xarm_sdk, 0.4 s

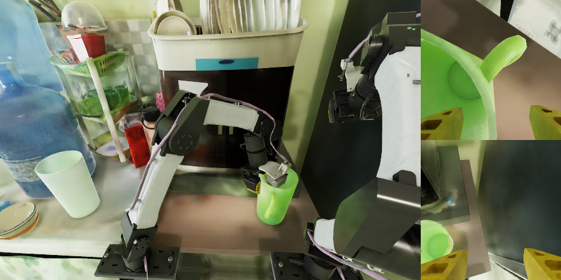R 199 -312 351, 65 -27 -71, -19 -96 20, 47. L 214 -129 91, -24 -23 -94, -60 80 -4, 54. Camera -259 1 559, 85 8 -52, 7 -100 -3
right.set_servo_cartesian([199.5, -312.2, 351.4, 164.6, -42.6, -0.7])
right.set_gripper_position(423)
left.set_servo_cartesian([214.1, -129.2, 90.7, -177.4, -19.5, -144.1])
left.set_gripper_position(485)

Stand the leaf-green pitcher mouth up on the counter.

right.set_servo_cartesian([199.2, -312.2, 351.3, 164.6, -42.6, -0.7])
right.set_gripper_position(429)
left.set_servo_cartesian([213.5, -131.7, 85.3, -176.9, -19.7, -145.2])
left.set_gripper_position(483)
